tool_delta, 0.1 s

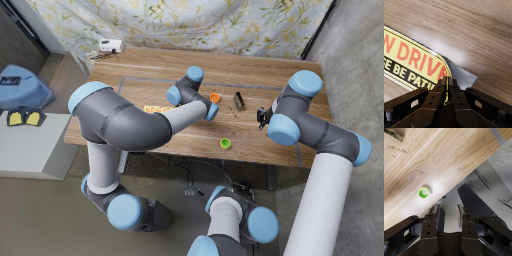R 295 702 324, -2 100 0, 67 1 -74, 27. L -33 973 569, -20 98 -7, 92 21 32, 2. Camera 1014, 1 90 43, 100 -1 0

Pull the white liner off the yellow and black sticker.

R500500500500500500501 L500499495500500500498
